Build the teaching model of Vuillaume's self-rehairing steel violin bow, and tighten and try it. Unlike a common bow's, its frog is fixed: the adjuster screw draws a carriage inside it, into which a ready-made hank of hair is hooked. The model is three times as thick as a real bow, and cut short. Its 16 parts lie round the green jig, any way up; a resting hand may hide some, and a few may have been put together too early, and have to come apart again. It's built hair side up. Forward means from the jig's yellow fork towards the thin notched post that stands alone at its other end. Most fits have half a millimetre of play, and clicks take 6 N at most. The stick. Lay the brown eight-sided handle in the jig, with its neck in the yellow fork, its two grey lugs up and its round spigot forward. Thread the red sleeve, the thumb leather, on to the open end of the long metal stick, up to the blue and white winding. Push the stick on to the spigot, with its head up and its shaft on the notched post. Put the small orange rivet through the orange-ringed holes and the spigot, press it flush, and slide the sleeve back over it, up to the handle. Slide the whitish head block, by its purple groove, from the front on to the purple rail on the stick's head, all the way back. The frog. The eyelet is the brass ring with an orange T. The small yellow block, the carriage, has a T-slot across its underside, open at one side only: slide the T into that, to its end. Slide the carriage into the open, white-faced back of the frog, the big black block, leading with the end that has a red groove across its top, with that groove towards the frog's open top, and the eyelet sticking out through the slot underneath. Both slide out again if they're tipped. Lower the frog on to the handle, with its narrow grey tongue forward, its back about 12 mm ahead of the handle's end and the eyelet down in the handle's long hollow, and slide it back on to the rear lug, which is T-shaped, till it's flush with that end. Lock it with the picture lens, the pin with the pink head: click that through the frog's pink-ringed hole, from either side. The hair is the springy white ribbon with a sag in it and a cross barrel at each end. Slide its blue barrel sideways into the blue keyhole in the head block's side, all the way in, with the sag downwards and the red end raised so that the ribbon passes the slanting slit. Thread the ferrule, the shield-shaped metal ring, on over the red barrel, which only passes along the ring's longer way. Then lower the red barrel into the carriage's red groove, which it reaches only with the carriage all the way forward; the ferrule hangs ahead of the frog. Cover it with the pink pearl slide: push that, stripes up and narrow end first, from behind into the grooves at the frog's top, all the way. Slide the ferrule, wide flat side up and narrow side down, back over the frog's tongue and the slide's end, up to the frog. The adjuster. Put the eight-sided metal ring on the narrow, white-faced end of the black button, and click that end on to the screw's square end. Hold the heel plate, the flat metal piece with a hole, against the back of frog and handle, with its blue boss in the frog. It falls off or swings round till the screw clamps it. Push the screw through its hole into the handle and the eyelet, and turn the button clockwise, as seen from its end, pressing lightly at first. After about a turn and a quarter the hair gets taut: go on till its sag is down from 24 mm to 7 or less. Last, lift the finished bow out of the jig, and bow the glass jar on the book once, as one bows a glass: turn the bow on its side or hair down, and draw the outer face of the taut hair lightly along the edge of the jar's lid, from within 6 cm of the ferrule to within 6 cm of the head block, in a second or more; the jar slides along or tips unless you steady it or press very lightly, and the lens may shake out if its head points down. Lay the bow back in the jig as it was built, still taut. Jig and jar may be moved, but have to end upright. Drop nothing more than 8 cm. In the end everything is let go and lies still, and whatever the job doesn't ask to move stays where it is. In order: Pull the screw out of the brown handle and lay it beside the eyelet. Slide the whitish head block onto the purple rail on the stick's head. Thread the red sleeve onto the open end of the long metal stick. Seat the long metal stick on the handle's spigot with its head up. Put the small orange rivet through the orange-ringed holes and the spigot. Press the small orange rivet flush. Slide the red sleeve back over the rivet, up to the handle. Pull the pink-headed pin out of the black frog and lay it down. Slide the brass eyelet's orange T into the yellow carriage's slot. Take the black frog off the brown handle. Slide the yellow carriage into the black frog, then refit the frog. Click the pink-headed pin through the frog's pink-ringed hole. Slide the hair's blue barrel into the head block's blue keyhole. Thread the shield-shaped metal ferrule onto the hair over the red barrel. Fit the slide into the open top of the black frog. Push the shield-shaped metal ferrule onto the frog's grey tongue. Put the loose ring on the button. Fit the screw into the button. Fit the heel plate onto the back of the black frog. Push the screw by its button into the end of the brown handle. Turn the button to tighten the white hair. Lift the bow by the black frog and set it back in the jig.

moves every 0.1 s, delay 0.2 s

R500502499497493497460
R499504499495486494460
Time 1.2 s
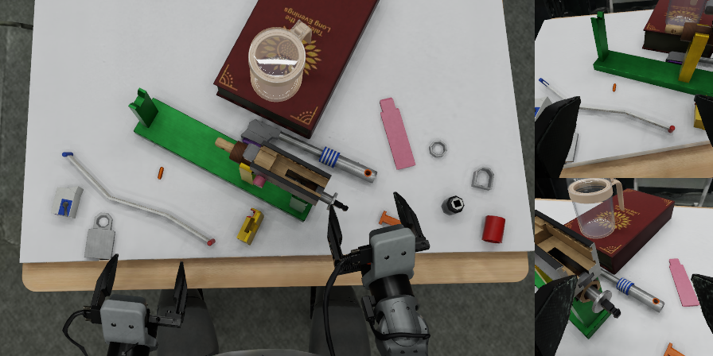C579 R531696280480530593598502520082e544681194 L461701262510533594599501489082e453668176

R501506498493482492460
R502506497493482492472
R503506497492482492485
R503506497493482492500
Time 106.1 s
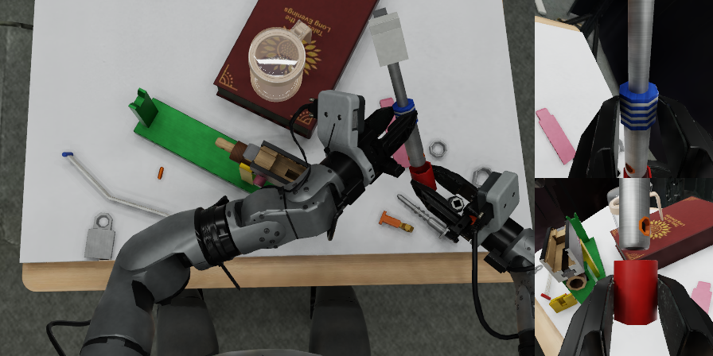C579 R549694289428520566569525568028e574669216 L542677305568527568565435461025e468671259

R497498502
R498499500
R498499500
R498499500
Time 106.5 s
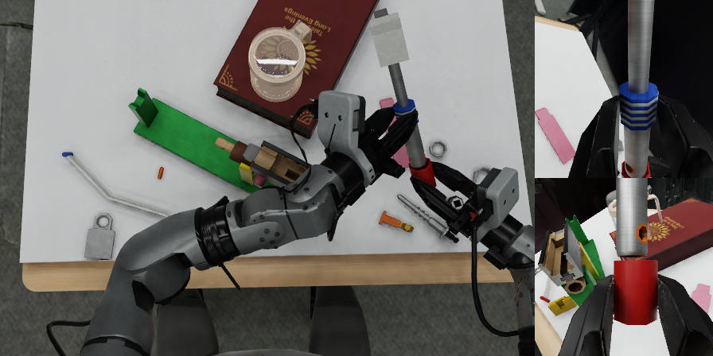C579 R549693290428519566569526568028e574669217 L542677305568527568565435461025e468671259

hold
hold
hold
hold
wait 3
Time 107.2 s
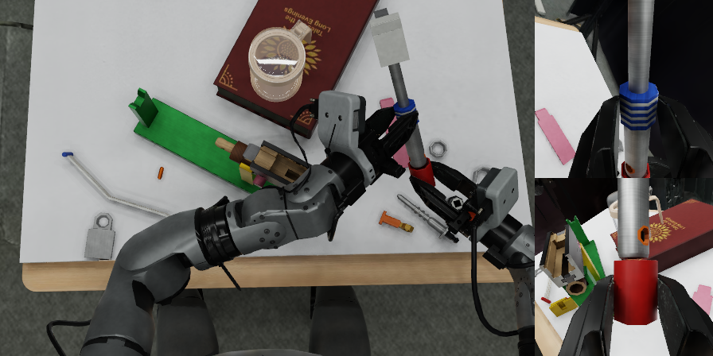C579 R548693290427519566569526568028e574669217 L542676305568527568565435460025e468671259

R500500499
R500499499
hold
hold
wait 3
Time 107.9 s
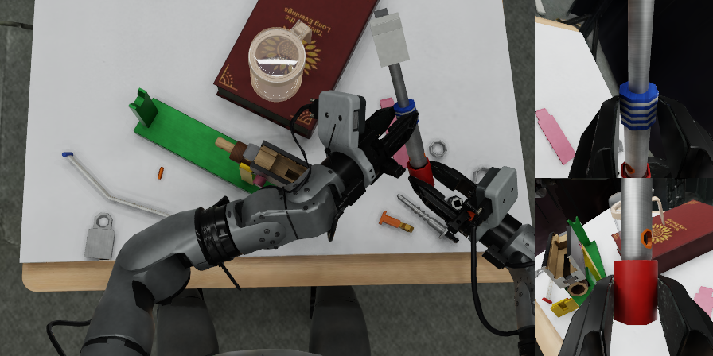C579 R548693290427519566568526568028e574668217 L542676305568527568565435460025e468671259

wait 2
R500499501
R499498502
R498497502
R498496503
R499497503
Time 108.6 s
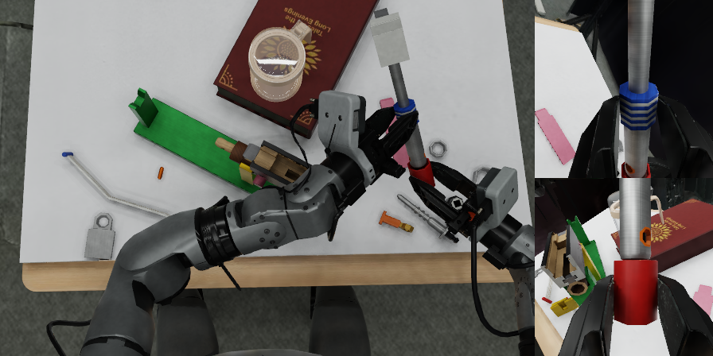C579 R548693290428519566569526568028e574668217 L542676305568527568565435460025e468671259

R499498502
hold
hold
hold
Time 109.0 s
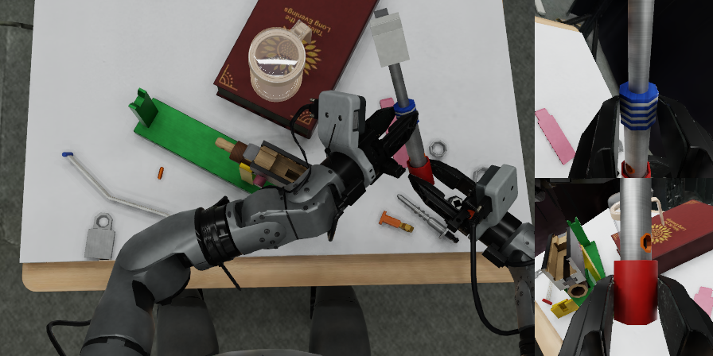C579 R548692290427519566569526568028e574668217 L542676305568527568565435460025e468671259

R500498502
R500497502
R500498502
hold
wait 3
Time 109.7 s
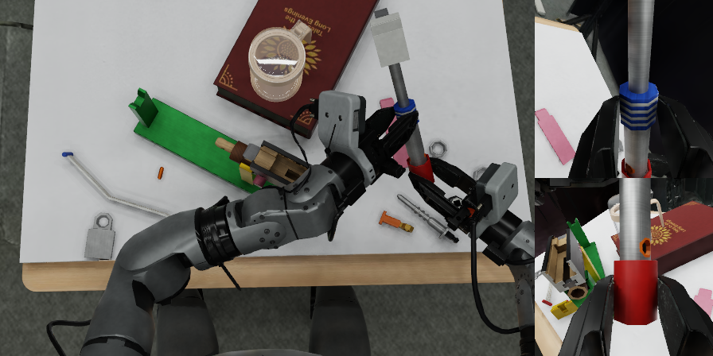C579 R548691291427519566569526568028e574668217 L542676305568527568565435460025e468671259

R499497502501499500490
R498495503
R498494504
R498494503
R497493504501500501490
R497492505
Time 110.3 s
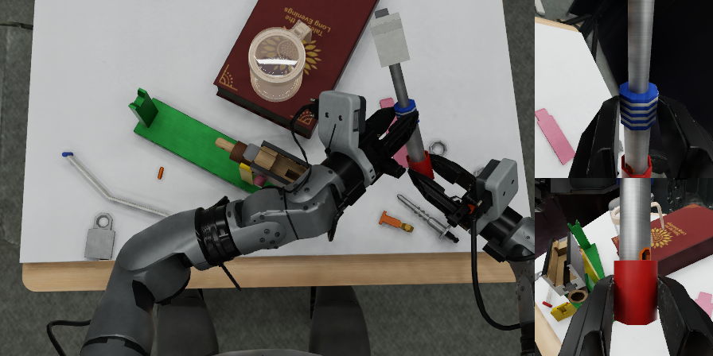C579 R547690292427519566568526569028e575668218 L542676305568527568565435460025e468671259

R497491505
R497492504502500500490
R497491504
R497490505
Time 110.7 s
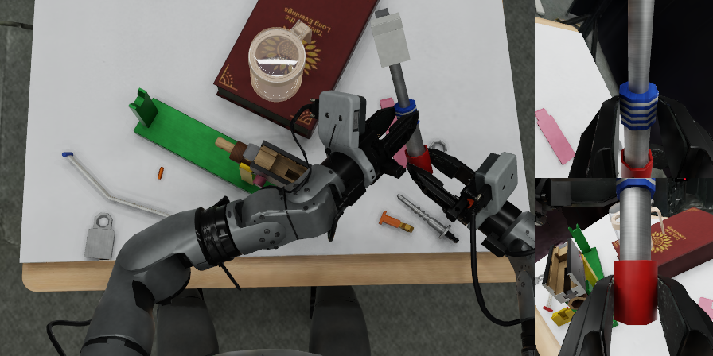C579 R547688293427519566568526568028e575667219 L542676305568527568565435460025e468671259

R496490505
R496490505
R496490505
R496489505503499501490
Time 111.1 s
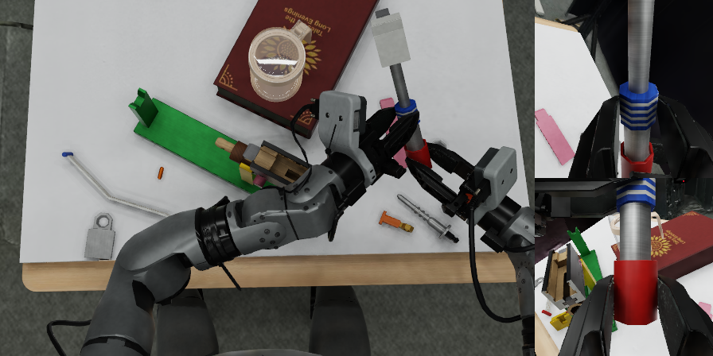C579 R546687295427519566569526568028e575667220 L542676305568527568565435460025e468671259

R496487505504499501490
R496487505504499501490 L500502500
R496488505503499501490 L500502500
R496487505503499501490 L500502500
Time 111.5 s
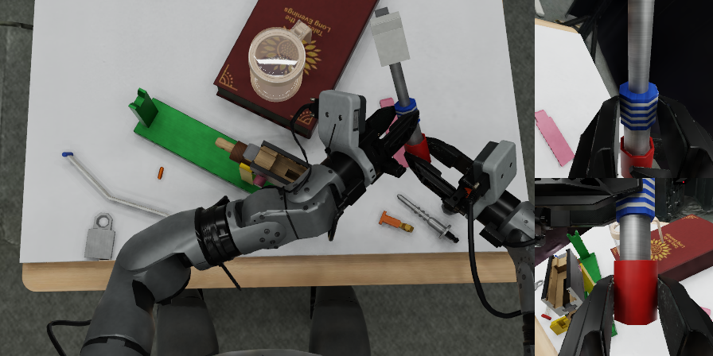C579 R545685296428518566569525568028e575666221 L542676305569526568565435460025e468671259

R495487505503499501490 L499502500
R496487505503499501490 L499503500
R495486505503499501490 L499503500
R495486506504499501490 L499503501
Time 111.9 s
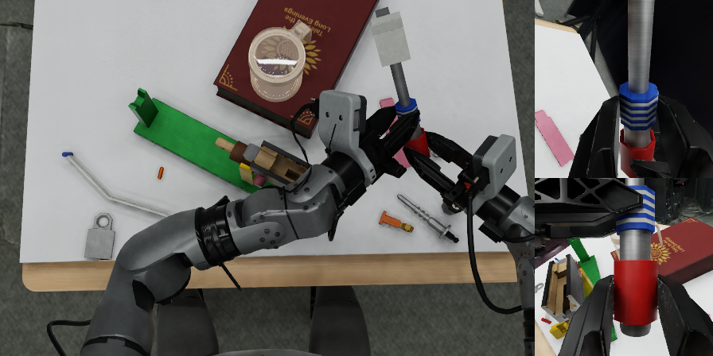C579 R544683298428518567569525568028e576666222 L542676305569526568564435460025e468671259

R495485506504499501490 L499503501
R495486505504498501490 L499503501
R495485505504498501490 L499503500
R495484506504499501490 L499504500
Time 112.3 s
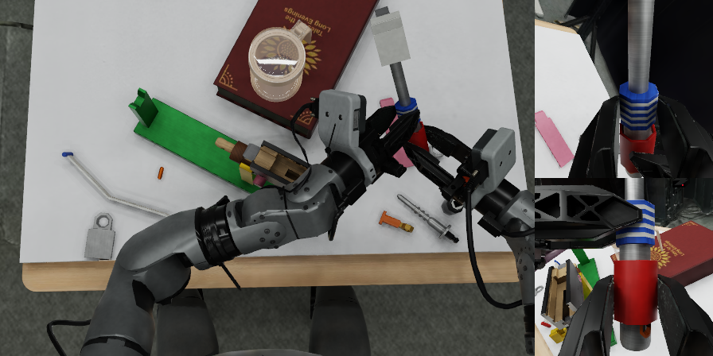C579 R544682299428518567569525568028e576665223 L542675305569526568564435460025e468671259

R495484506504499501490 L499504500
R495485505504499501490 L499504500
R496486504505499501490 L499504500
R496487503505499502490 L499504500
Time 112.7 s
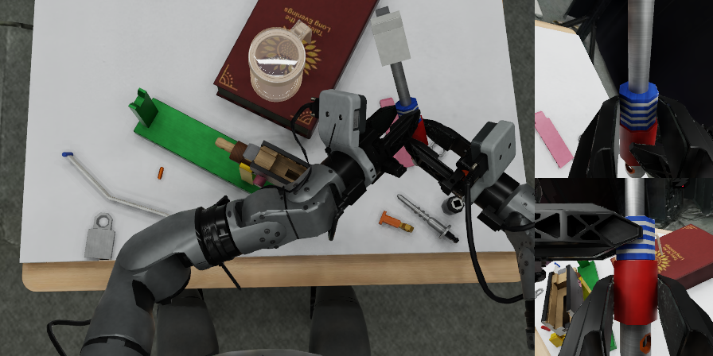C579 R543680300428519566569525568028e576665224 L542675305569525568564435460025e468671259

R496487503505498502490 L500504499
R496487503505498502490 L500504499
R496487503505499502490 L500504500
R496487503505499502490 L500504499
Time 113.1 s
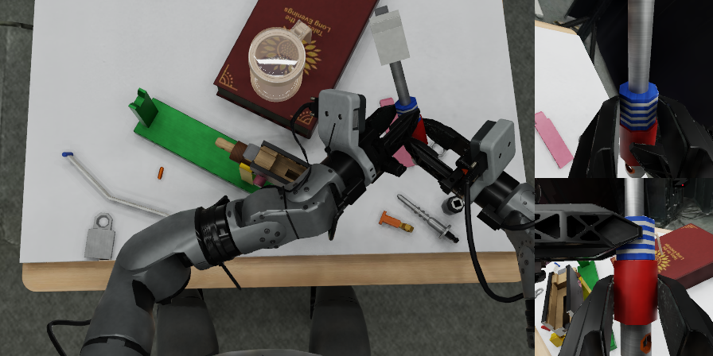C579 R543680300428519566569525568028e576665225 L542675305568525568564435460025e468671259

R496487503505499502490 L500504499
R496487502505498502490 L500504499
R496487502505498502490 L500504499
R496487502505498502490 L500504499
R496487502505499502490 L500504499
R496487503505499502490 L500504499
R497489502504499501490 L500504499
R498492501504499501490 L500504499
R498492501504499501514 L500504499
R497491502504499501514 L500504499
R498492501503499501511 L500503499
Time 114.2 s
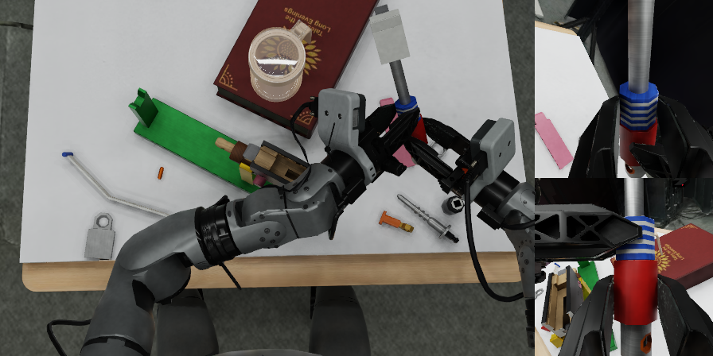C579 R543679301428518567569525568029e576665225 L542675306568525568564435460025e468671259

R499498500 L501497500
R499498500 L501497500
R499498500 L501497500
R499498501 L501497500
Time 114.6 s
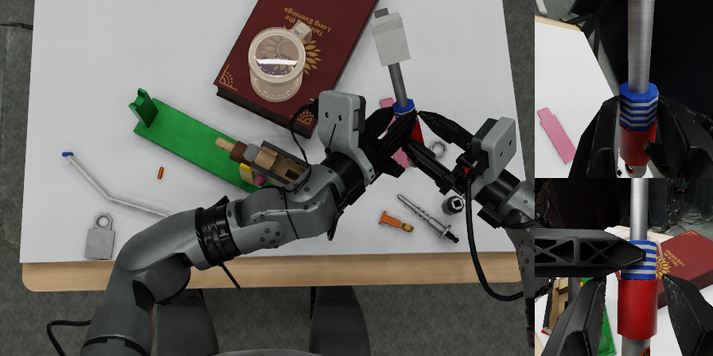C579 R543678301427516567568524569040e576665225 L542677305568528568566436461025e468671259

R499498501 L501497499
R499498500 L501497499
L501497499
L501498499
L501497499
L501497499
L501498499
L501498499
L501498499
L501498499
L501498499
L501498499
L501498499
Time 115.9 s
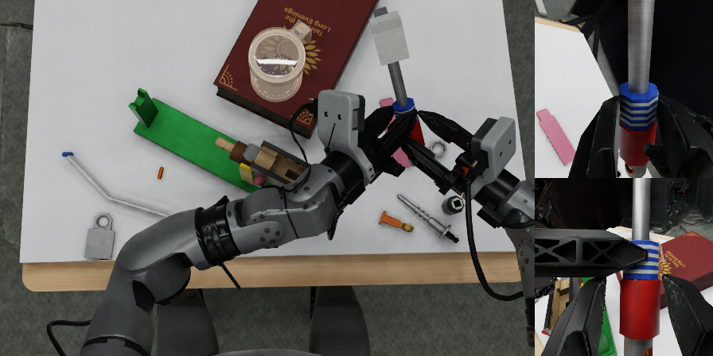C579 R542677301427516566568524569040e576664224 L542676306568527568565435461025e468671259

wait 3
R506499496
R512498491
R516498487
R516499486
R510500491 L486491503499495496490
R505501497 L473483505498492492490
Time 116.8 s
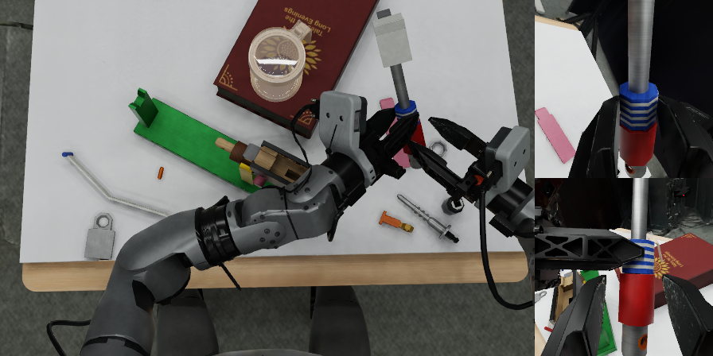C579 R547676297427514567568524570040e577663222 L542677305569527567565436460025e467672259

R502503499 L467476505498490489490
R502505499 L464477505497490488490
R502505499 L463481504496491487490
R502505499 L459483505496491487490e480512488
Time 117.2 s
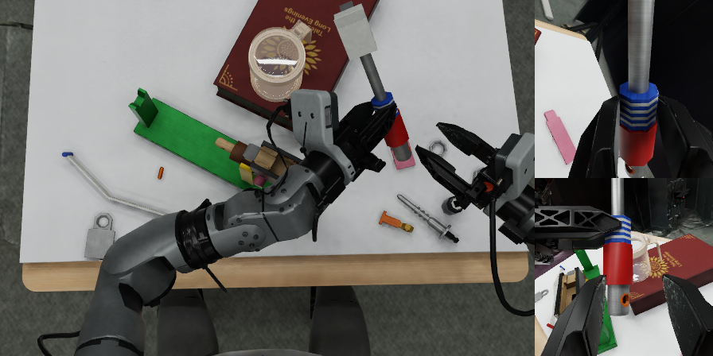C579 R547675296426514566568523570040e577662221 L532671306564524573563429469025e462674257

R502505499 L459487505495491488490e481512486
R502505499 L459491505495492490490
R502505499 L458494506494492491490
R502505499 L473496503496495494490
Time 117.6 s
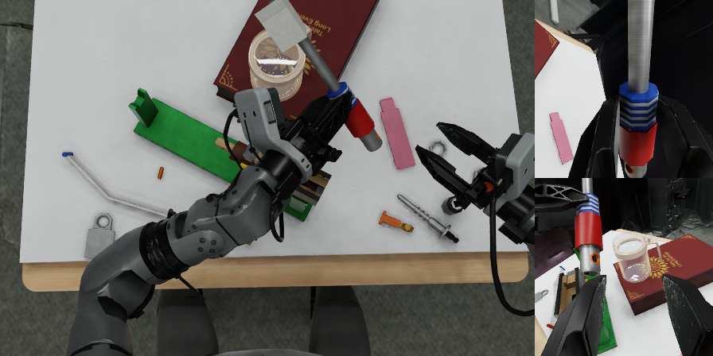C579 R547675296426513566568523570040e577662221 L518668308558521579555418482025e455677253

R502505499 L473500503495496494490
R502505499 L468505504492495494490e490508486
R502503500 L460508505490493493490e488510483
R502503500 L473503503494496495490
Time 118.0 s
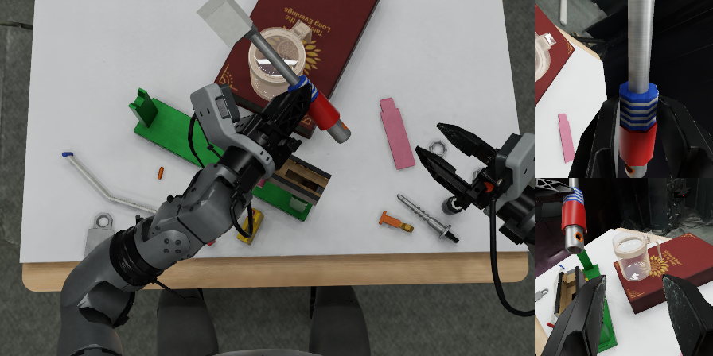C579 R547675296427514566568523570040e577662220 L506669310553524581550414493025e449679250

R501503500 L474506503494496497490
R501503500 L470512503491496497490
R501503500 L464517503488495496490e505512486
R501503500 L465520504487495497490
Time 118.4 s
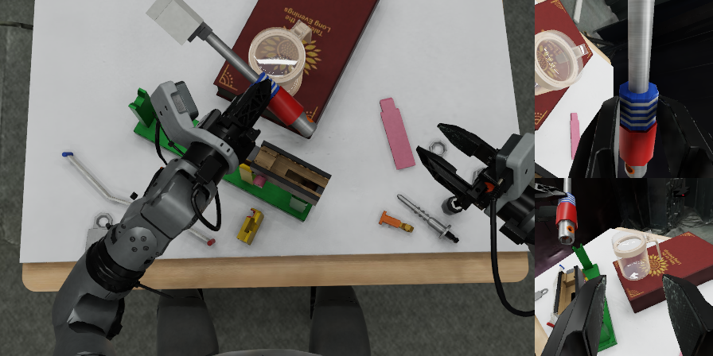C579 R548675296427515566568523570040e577662220 L496672311549529582545411504025e447682245

R500502499 L463524505486494498490
R500502500 L464525504487495500490
R500502500 L469528502486496500490
R500502500 L470531502485496501490
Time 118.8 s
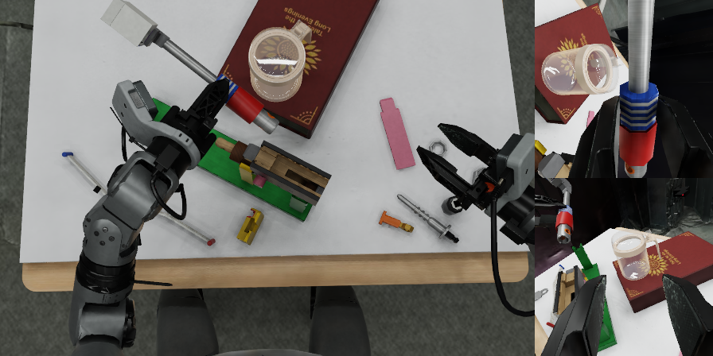C579 R548675296427515567568523570040e577662220 L485678313545538580540411520025e450685242

L473531501486496501490
L477532501487496501490
L479533501487496501490
L480533501487497502490e500498504
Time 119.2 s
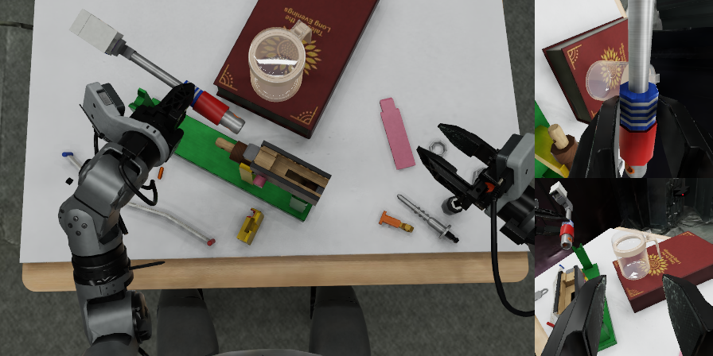C579 R548675296427515567568524569040e577662220 L474688314540552576537415538025e454686242

L487522500491499502490e506498505
L491519500493499502490
L491519499494499502490
L493518500494499502490
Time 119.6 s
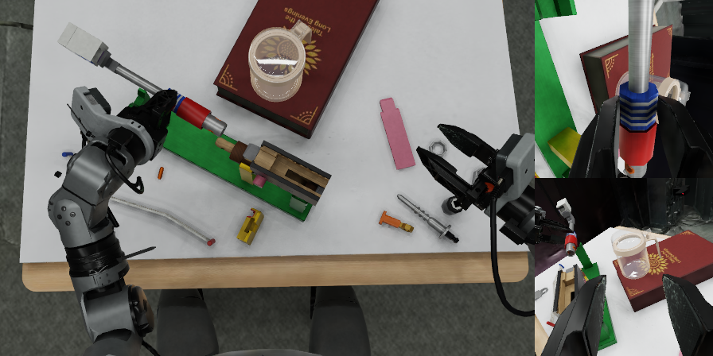C579 R548676296427515566568524569040e577662220 L467698315535562570535422551025e454686243

L495514500495500502490e504498505
L496512501496500502490e506498506
L496510500497501502490
L496509499497501503490
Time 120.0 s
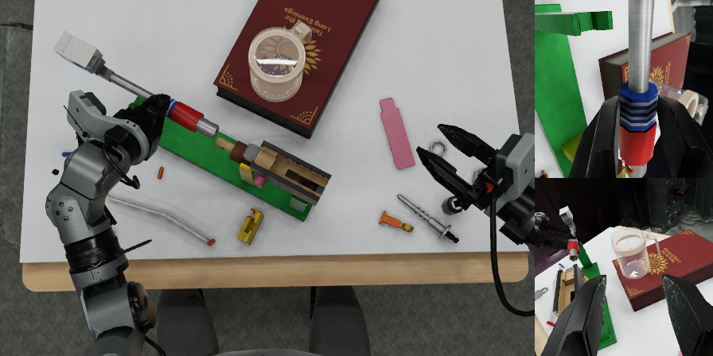C579 R548676296427515566568524569040e577662220 L464704315533567567533426558025e455685244

L499507500498501502490
L498506501498501502490
L497506501498501502490e504497505
L499503501e504498505
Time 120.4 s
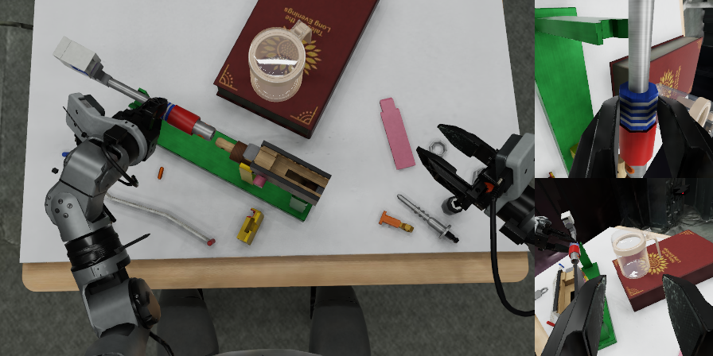C579 R548676296427515566568524569040e577662220 L463707315531570564533429562025e456685245

hold
hold
L503500500
L503499500500503501490
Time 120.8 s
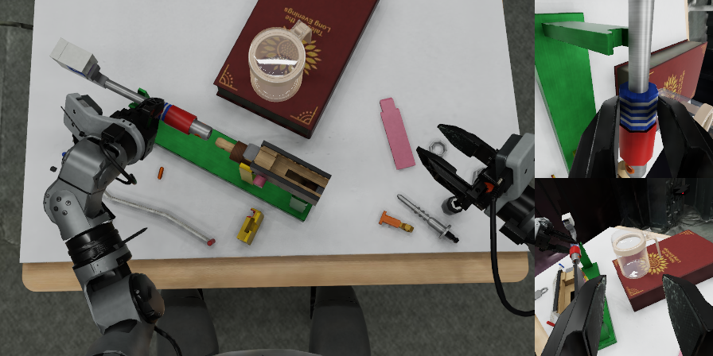C579 R548676296427515566568524569040e577662220 L462708315530571564533430563025e457684246

L502499500
L502499500
L502498501
L502498501
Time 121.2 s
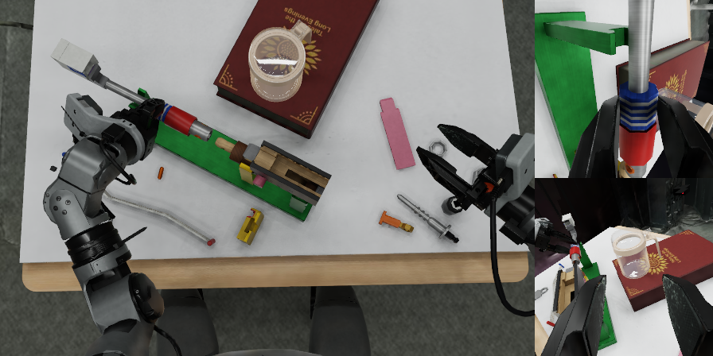C579 R548676296427515566568524569040e577662220 L462709315531571563533430563025e457684246

L501498501
L501497501
L501497501
L502497501
L502497501
L503501500
L503503500502501501490
L504506500
L504508500
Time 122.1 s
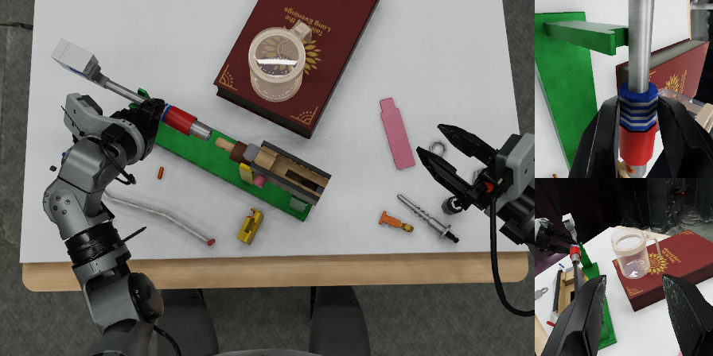C579 R548676296427515566568524569040e577662220 L462709315531571563533429563025e457684246

L504505501501502502490
L504503500
L503502500
L502501500
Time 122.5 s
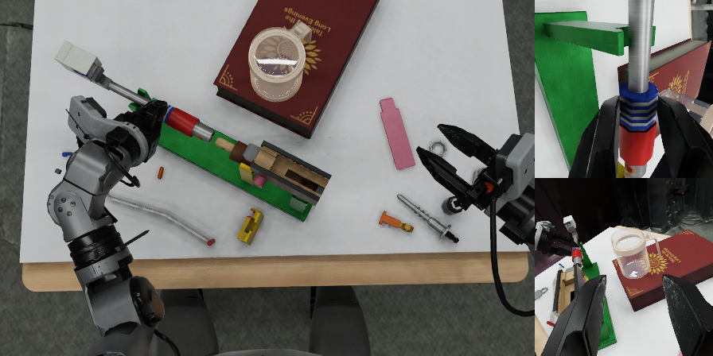C579 R548676296427515566568524569040e577662220 L462711315530571564534429562025e457685245

L502501499
L502500500
L502499500
L502499500
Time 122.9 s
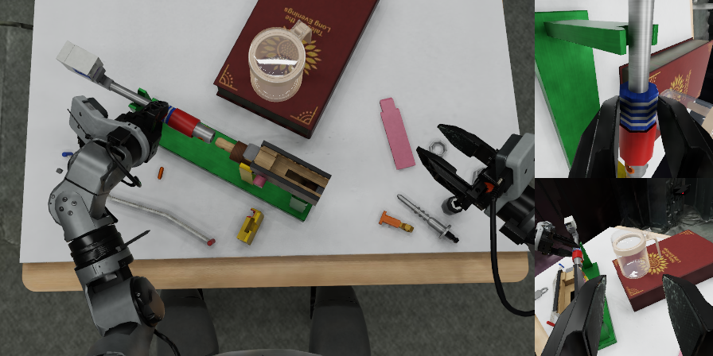C579 R548676296427515566568524569040e577662220 L462711315530571564534430562025e457685245

L502499500
L502499500
L502499500
hold
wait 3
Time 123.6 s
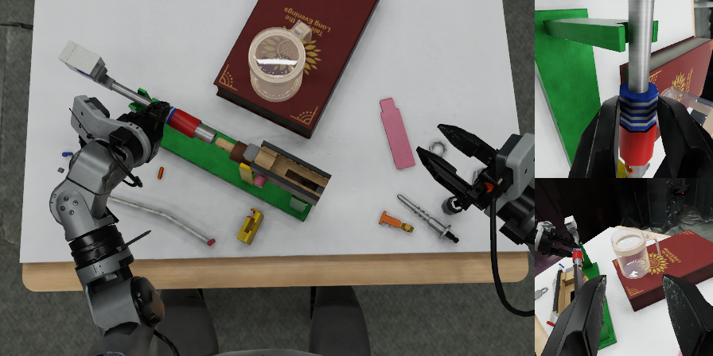C579 R548676296427515566568524569040e577662220 L463711315530571563536430562025e457685245

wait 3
L501501499
L502501499
L502501499
L504501499
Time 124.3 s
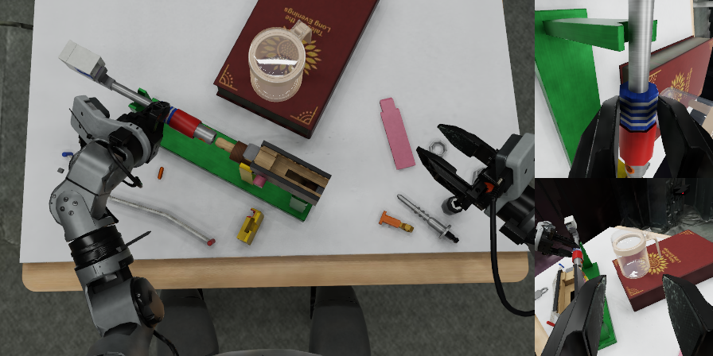C579 R548676296427515566568524569040e577662220 L463711315530571564536430562025e457685245

L503501499
L503501499
hold
hold
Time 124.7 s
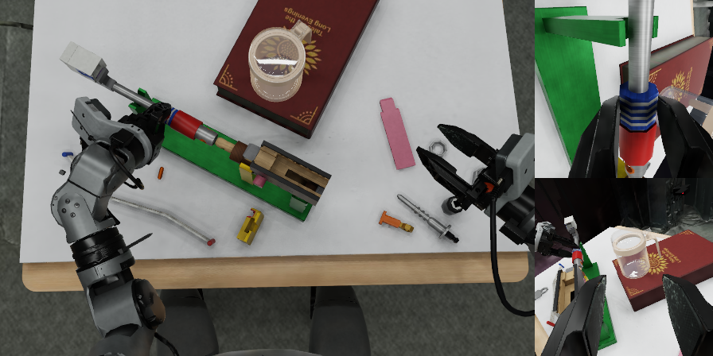C579 R548676296427515566568524569040e577662220 L463711314530571564536430561025e457685244

hold
hold
hold
hold
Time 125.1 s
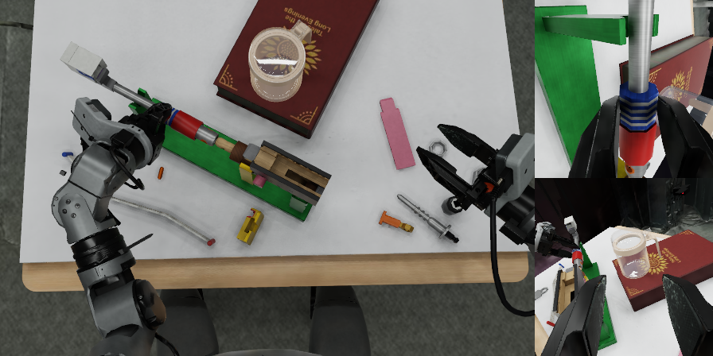C579 R548676296427515566568524569040e577662220 L464711314531571564535429561025e457686244

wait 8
L502500500
L504500499
L503500499
hold
hold
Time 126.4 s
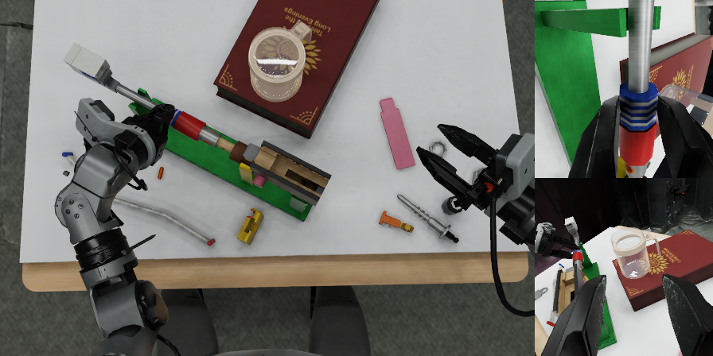C579 R548676296427515566568524569040e577662220 L465712314531571563536430562025e458686244

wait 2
L502500499
L503500498
L503500498
hold
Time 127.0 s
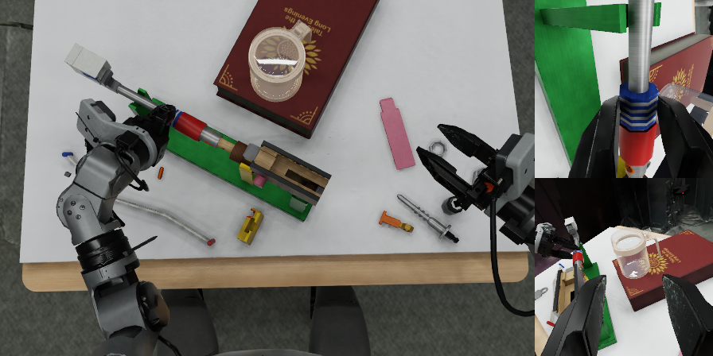C579 R548676296427515566568524569040e577662220 L465712313531571563535430562025e458686244

hold
hold
hold
L503500499
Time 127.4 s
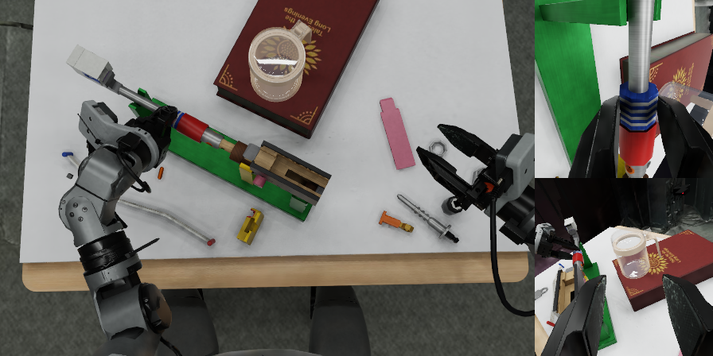C579 R548676296427515566568524569040e577662220 L466712313530571564536430561025e459686243

L506501498
L506501497499500499490
L506501497
L508501496
L508500496
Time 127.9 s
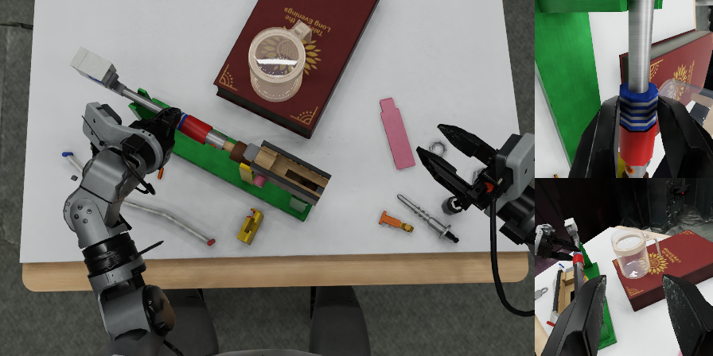C579 R548676296427515566568524569040e577662220 L467712312531571563535430562025e460687243

L507500497500500499490
L507500497
Re500500500 L505500498e502501498
L505500498
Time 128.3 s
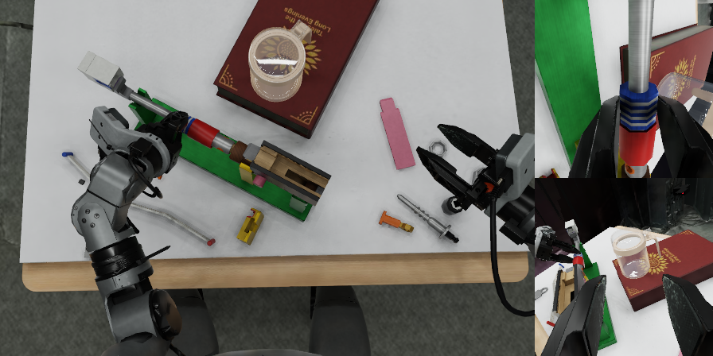C579 R548676296427515566568524569040e577662220 L470712311531571563534430562025e462688242

L504500499
L503500499
L503500499
L504500500
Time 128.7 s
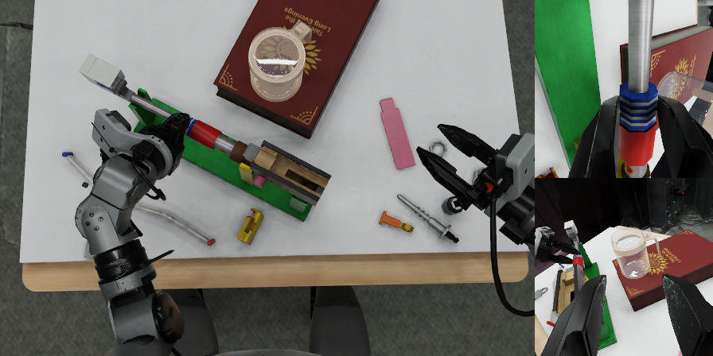C579 R548676296427515566568524569040e577662220 L470712311530571563534430563025e463688241

L504500500
L503500499
L503500499
L503500500
L504500500
L504501500
L504500500
L503500500
L503501499
L504500500
L504500500
L503501499
L503501500
L504500500
L504500499
L504500500
L503500500
L503500500
L504500500
L504500500
L503500500
L505501499499502499490
L507502498499503498490
L507501498499503498490
L507501498500502498490
L507501498
L506501498
L506501498
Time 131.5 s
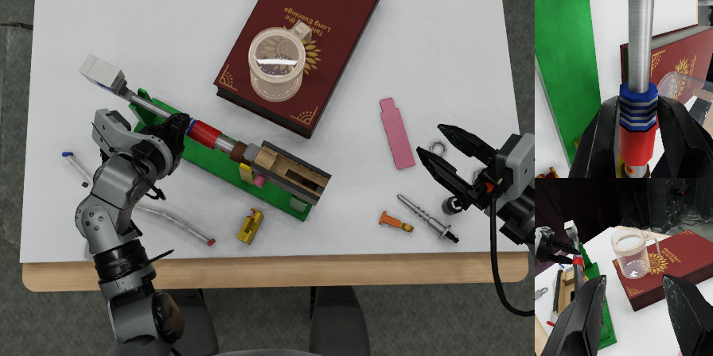C579 R548676296427515566568524569040e577662220 L470712311530571563534430563025e462688241

L506501498
L506501498
L506501498
L503500499500501500490
L501499500
L501499500500501500522
L501500499500501500522
L502500500500500500517
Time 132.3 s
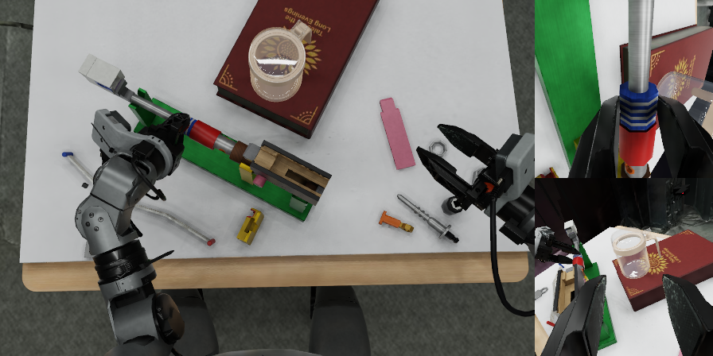C579 R548676296427515566568524569040e577662220 L470712311531571563534430562028e463688241

hold
hold
L497501499
L498502499
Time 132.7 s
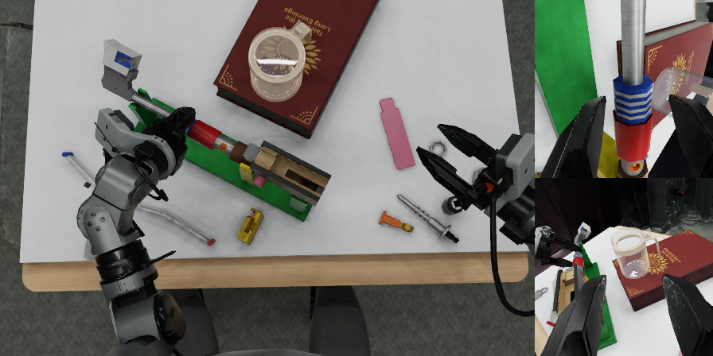C579 R548676296427515566568524569040e577662220 L471712311532570564534429562045e463688241

L498502499
L498502499
L499502499
L499502499
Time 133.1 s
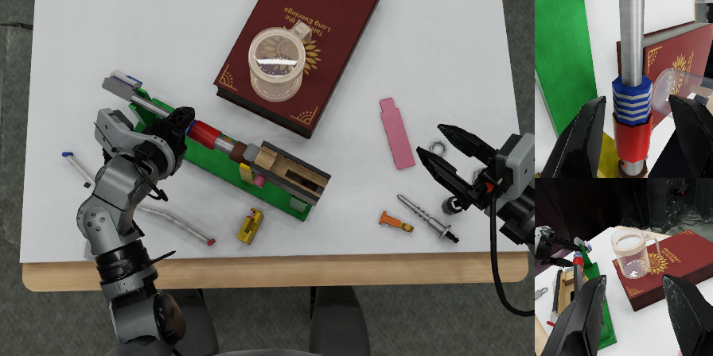C579 R548676296427515566568524569040e577662220 L471711311531570564534429562045e463688241

L498502499
L498502499
L498502499
L498502499
